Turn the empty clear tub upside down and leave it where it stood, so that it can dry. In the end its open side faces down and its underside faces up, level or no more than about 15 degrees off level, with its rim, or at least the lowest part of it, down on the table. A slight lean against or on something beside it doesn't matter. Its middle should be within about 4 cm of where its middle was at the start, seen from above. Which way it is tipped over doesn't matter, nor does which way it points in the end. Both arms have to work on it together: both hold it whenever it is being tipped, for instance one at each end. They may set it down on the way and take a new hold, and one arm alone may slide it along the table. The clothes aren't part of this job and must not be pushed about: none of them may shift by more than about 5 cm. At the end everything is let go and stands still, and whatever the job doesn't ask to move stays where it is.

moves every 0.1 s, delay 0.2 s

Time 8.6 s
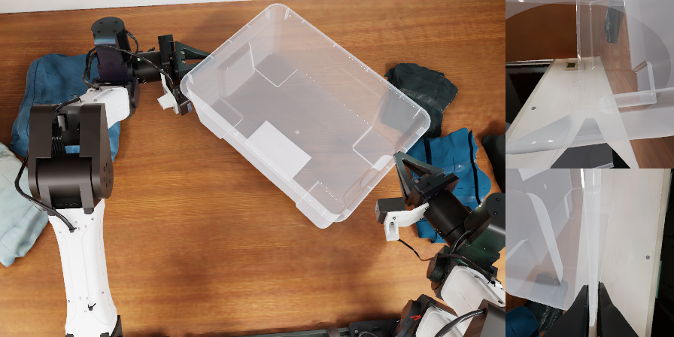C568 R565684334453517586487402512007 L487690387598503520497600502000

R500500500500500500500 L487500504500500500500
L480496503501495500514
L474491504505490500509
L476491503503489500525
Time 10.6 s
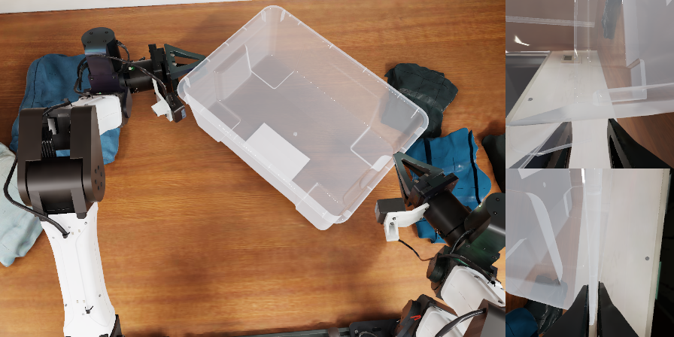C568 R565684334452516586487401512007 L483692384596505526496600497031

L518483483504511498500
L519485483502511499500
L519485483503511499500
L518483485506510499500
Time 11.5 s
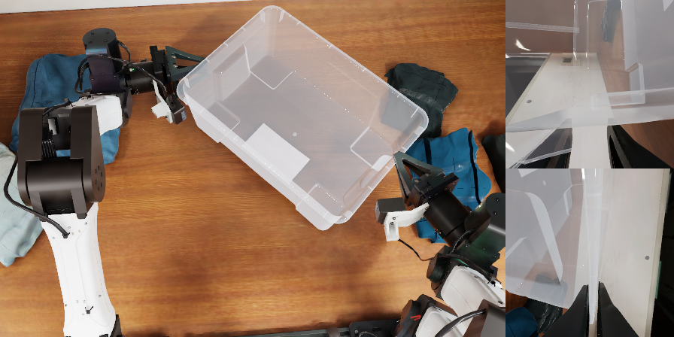C568 R565684334452516586487401512007 L483692383597504524496600497028

L492502506500500500488
L484500511502499501489
L475499513506494501493
L470499514511489501500
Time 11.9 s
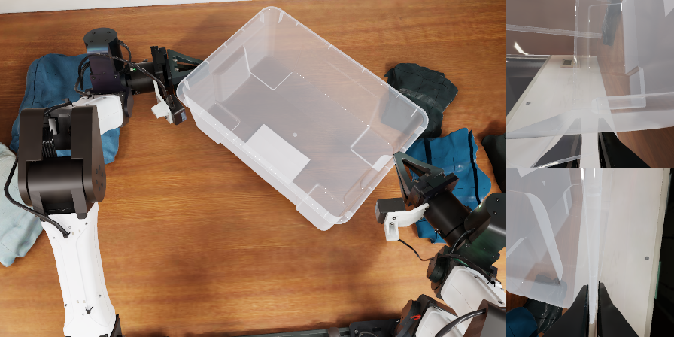C568 R565684334452516586487402512007 L484691383598504521497600493011

L468504513506487501500
L471509509495488499516
L474504508494489499516
L478498507496491500530
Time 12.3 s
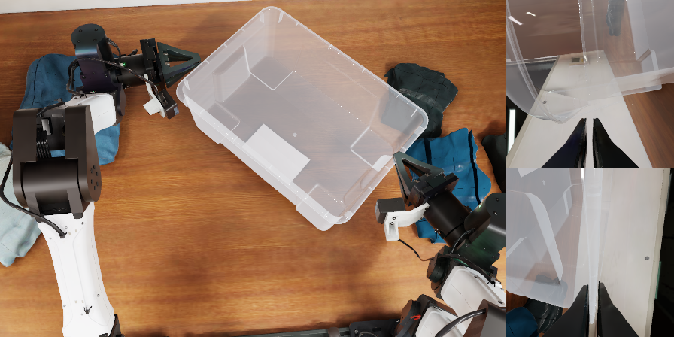C568 R565684334452516586487402512007 L479688385597501526497600507014

L481494505497492500523
L486493504499493500514
L489492503500494501505
L489493504500494501500
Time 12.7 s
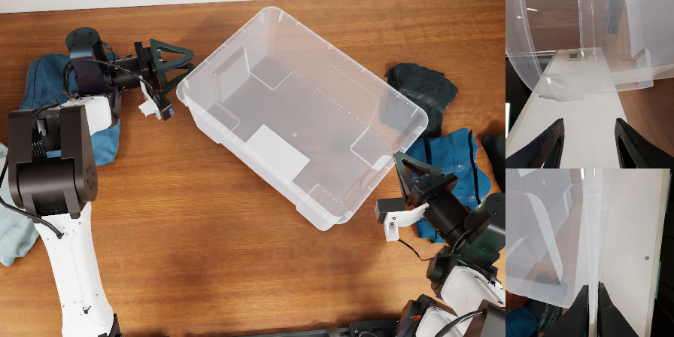C568 R565684334452516586487402512007 L477688384596502527497600504046

L488494505500494501500
L488495506501494501500
L488496506501494501500
L488496506501494501500
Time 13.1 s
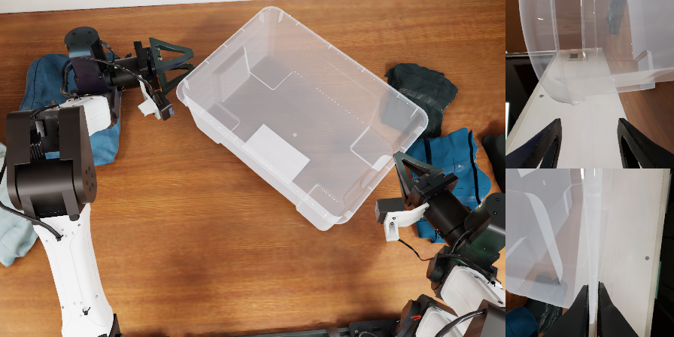C568 R565684334452516586487402512007 L477687384596502527497600503048

L488496506501494501500
L489497506501494501500
L491497505501495501500
L495499503
hold
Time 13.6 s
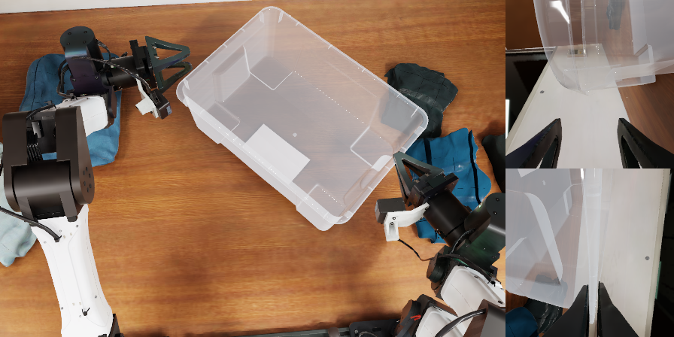C568 R565684334452516586487402512007 L474687385595502532496600503048

hold
hold
hold
L506500493500502500500
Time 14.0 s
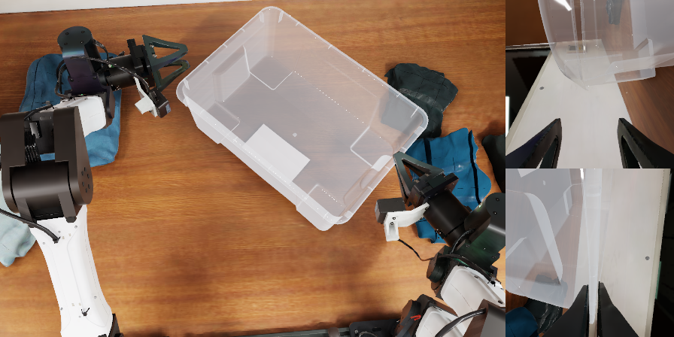C568 R565684334452516586487402512007 L474687386594503533496600503048

L511499487500504500500
L516498484500506500500
L518498484500507500500
L517499487500507500500
L518499487501508499494
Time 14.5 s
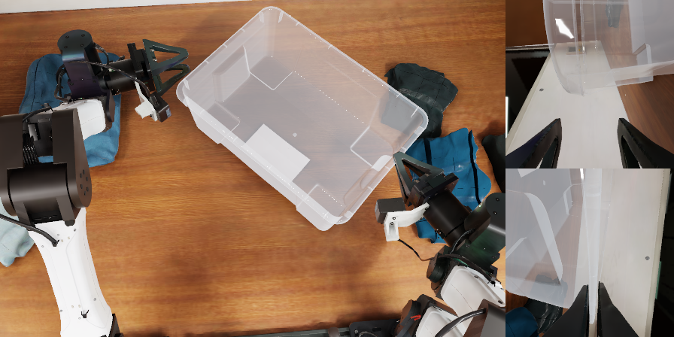C568 R565684334452516586487402512007 L475686383595503532496600502048

L517499488501508499494
L517499487500508499500
L517499488500508499500
L516498488500508499494
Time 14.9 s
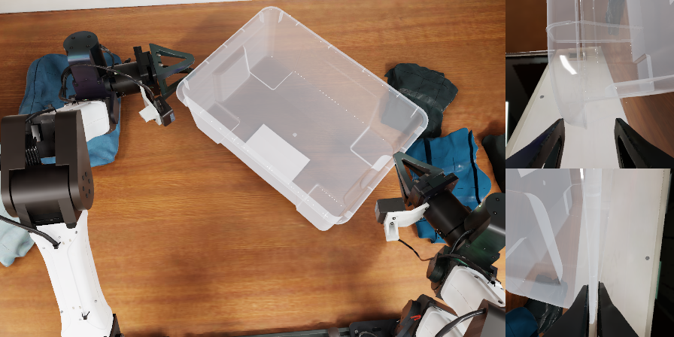C568 R565684334452516586487402512007 L478687380596503529496600503043

L516499488499508499494
L515499487499508498491
L514498489500508498493
L513499490499508498500
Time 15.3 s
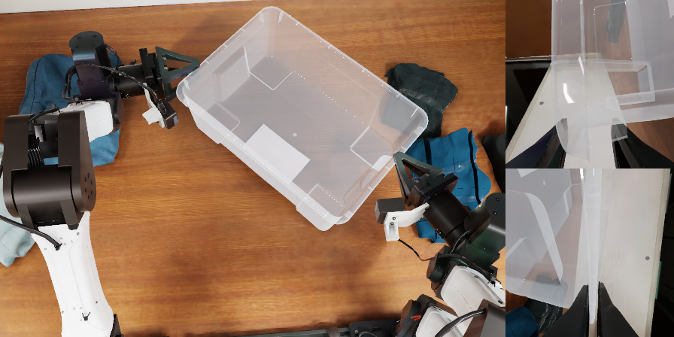C568 R565684334452516586487402512007 L480686379597503526496600503034

L513499490498508498500
L513499490498508498500
L513499490498508498500
L513499490498508498500
L512499490498507498500
L512499490498507498500
L512499490498507498500
L512499490499507498494
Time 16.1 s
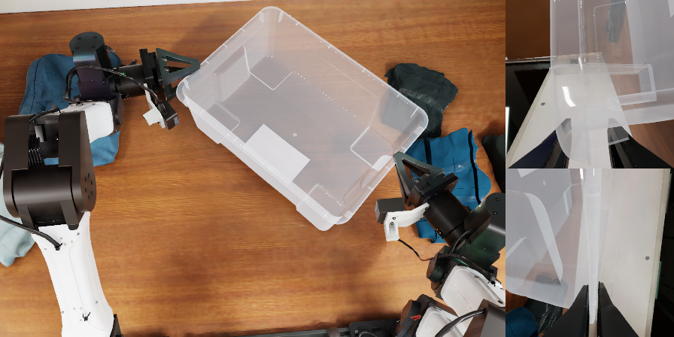C568 R565684334452516586487402512007 L480686379597503526496600503031

L512499490499507499494
L512500490499507499488
L511499491500507499488
L511497491502507499488
